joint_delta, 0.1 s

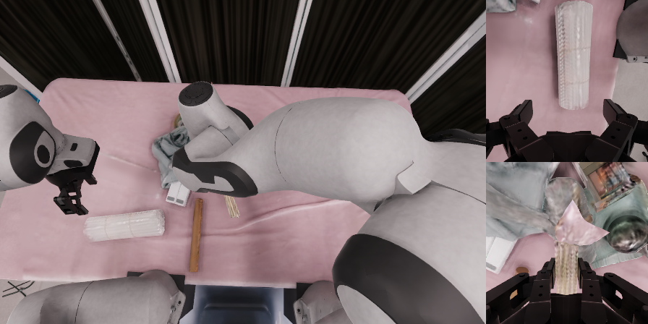R joints 18 12 23 -132 -7 138 -21, 375 89 108, -7 -6 -100, 39 -92 3, 25. L joints 10 -26 21 -159 16 117 53, 240 412 175, -29 -5 -96, -94 -16 29, 85. Camera 89 4 855, 38 1 -93, 6 -100 1

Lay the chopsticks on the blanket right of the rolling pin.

R505410519390559547546475 L500500500500500500500501
